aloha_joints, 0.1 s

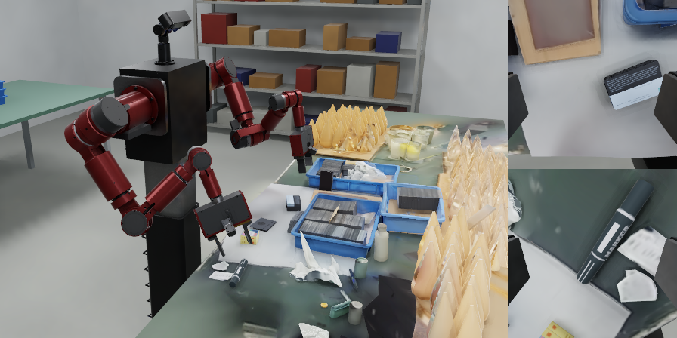R joints 125 -88 59 103 12 -113 -90, 403 -351 107, 35 4 -94, -76 -57 -31, 78. L joints -119 -105 126 -101 1 125 -36, 449 272 152, 17 -1 -99, -3 -100 0, 78. Camera 945 -1676 869, -32 88 -34, 94 34 0
[-2.075, -1.838, 2.192, -1.758, 0.011, 2.179, -0.628, 1.00, 2.180, -1.541, 1.026, 1.801, 0.205, -1.974, -1.566, 1.00]

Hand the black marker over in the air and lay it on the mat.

[-2.092, -1.873, 2.221, -1.693, 0.025, 2.135, -0.655, 1.00, 2.294, -1.628, 1.067, 1.649, 0.214, -2.089, -1.420, 0.99]
